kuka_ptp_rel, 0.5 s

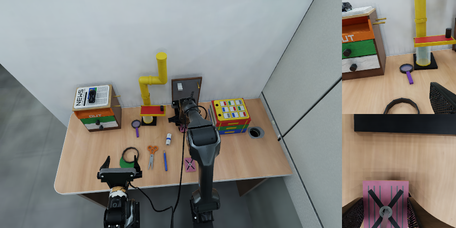R joints 2 113 -75 0 48 3, 401 -120 33, 16 1 -99, 5 -100 0, 47. L joints -1 0 -1 4 20 3, 181 159 160, 97 3 -24, -1 -99 -12, 99. Camera -118 -34 916, 55 -2 -83, -7 -100 -2

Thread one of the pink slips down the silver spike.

R: PTP_REL {A1 0.11, A2 0.15, A3 -0.14, A4 -0.14, A5 0.25, A6 0.10}
R: GRIP(69.1)
